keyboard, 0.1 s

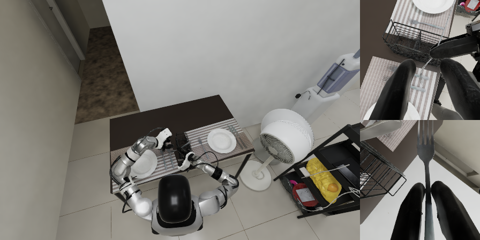R -28 854 450, -61 38 69, -62 -78 -12, 6. L -76 784 448, 59 72 37, 54 -2 -84, 27. Camera 1061, -2 79 62, 100 3 0

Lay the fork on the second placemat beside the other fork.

R> d5 f1 w3 k1 e2 j3 x6 L> a4 f4 i1 l1
